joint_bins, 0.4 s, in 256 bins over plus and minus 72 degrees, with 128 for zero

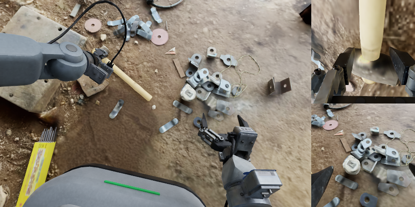R joints -114 74 27 122 11 -13 2, 295 -206 217, 80 12 -58, 15 -99 0, 101. L joints 16 -47 72 -79 21 33 24, 460 255 26, 44 6 -90, -82 44 -37, 49. Camera 198 -32 708, 18 4 -98, 21 -98 0

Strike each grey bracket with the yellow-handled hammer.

128 128 128 128 128 128 128 255 129 128 128 128 129 128 127 0
